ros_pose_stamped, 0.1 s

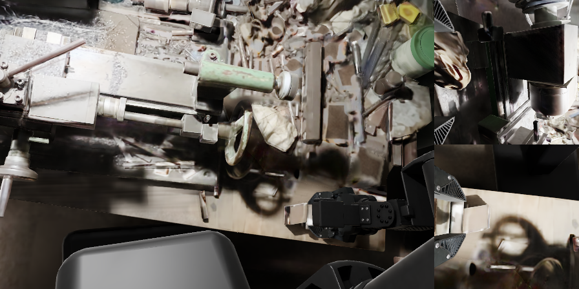R 153 -362 65, 0 19 -98, 100 -8 -1, 46. L 259 436 240, 74 -32 -59, -39 -92 1, 108. Camera 160 1 858, 18 -19 -97, -4 -98 18
right_pose: {position: {x: 0.1526, y: -0.3620, z: 0.0650}, orientation: {x: -0.732, y: -0.675, z: -0.063, w: 0.068}}
right_gripper: {position: 0.0462}
left_pose: {position: {x: 0.2591, y: 0.4363, z: 0.2396}, orientation: {x: 0.874, y: -0.172, z: 0.444, w: 0.095}}
left_gripper: {position: 0.1080}

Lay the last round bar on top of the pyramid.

right_pose: {position: {x: 0.1718, y: -0.3438, z: 0.0945}, orientation: {x: -0.688, y: -0.719, z: -0.059, w: 0.070}}
right_gripper: {position: 0.0298}
